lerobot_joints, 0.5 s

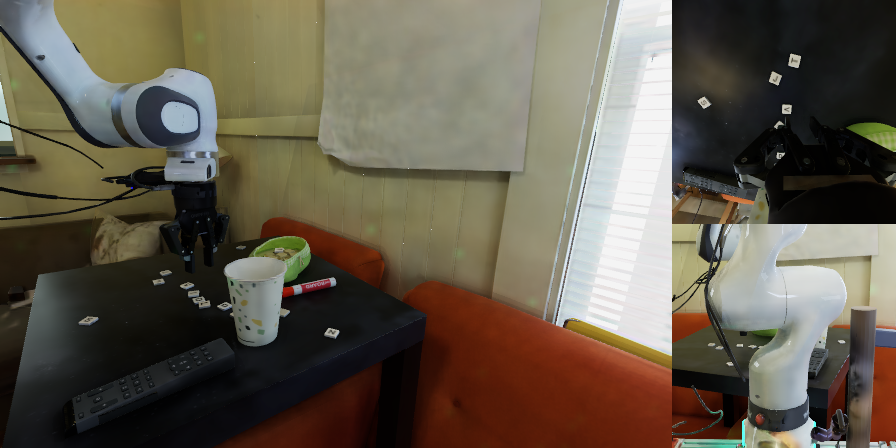R joints 20 3 -4 -135 0 137 101, 486 133 45, -2 0 -100, 100 9 -2, 39. Camera 132 -439 301, 79 56 -26, 58 -81 4
{"j1.pos": 19.5, "j2.pos": 3.2, "j3.pos": -4.3, "j4.pos": -134.8, "j5.pos": 0.2, "j6.pos": 137.3, "j7.pos": 101.1, "grip.pos": 45}

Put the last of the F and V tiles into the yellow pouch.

{"j1.pos": 20.2, "j2.pos": 1.5, "j3.pos": -3.6, "j4.pos": -139.0, "j5.pos": 0.6, "j6.pos": 140.4, "j7.pos": 105.6, "grip.pos": 44}
